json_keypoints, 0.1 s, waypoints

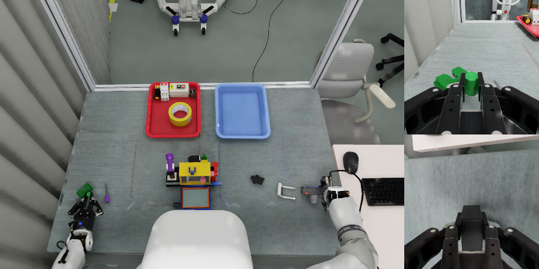R 427 -522 48, 46 -13 -88, -89 -3 -46, 31. L 392 436 62, 96 10 -25, 10 -100 -1, 18. Camera -14 -23 1292, 49 0 -87, 1 -100 0
{"right": {"points": [372.7, -505.8, 153.8, 450.2, -520.8, 59.9, 404.7, -522.6, 36.5]}, "left": {"points": [276.9, 424.4, 92.7, 394.3, 417.2, 62.2, 390.6, 455.1, 62.7]}}

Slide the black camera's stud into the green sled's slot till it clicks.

{"right": {"points": [372.9, -505.3, 181.6, 436.0, -520.8, 80.3, 418.2, -521.5, 71.3]}, "left": {"points": [288.2, 382.5, 125.3, 402.7, 363.5, 93.0, 405.0, 383.2, 95.8]}}
